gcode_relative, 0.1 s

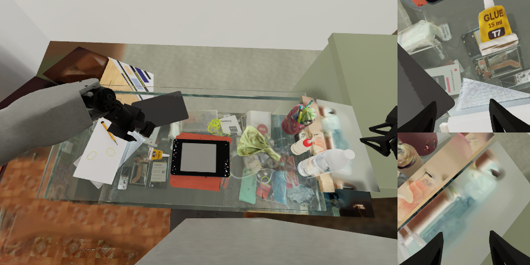R 374 -488 113, 45 33 -83, 68 -73 7, 48. L 404 267 70, -7 -19 -98, -91 42 -2, 54. Base. Head 0 69. Camera 161 59 701, 36 0 -93, -1 -100 0

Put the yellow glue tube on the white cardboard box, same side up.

T1 G91 G1 X0.0 Y0.0 Z0.0 A0.0 B0.0 C0.0 S49.1
T2 G91 G1 X-2.3 Y-7.7 Z3.5 A-1.1 B-0.3 C4.4 S55.8
